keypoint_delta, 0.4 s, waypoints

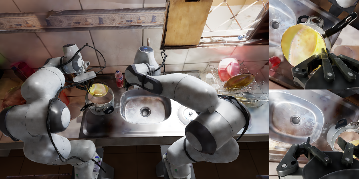R -30 867 541, -22 97 -8, -93 -23 -30, 79. L -343 909 554, 12 94 -31, -86 -6 -50, 5. Camera 1152, -2 85 53, 100 2 0

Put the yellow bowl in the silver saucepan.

R505501494511500503500504504 L499495494501500501492499496
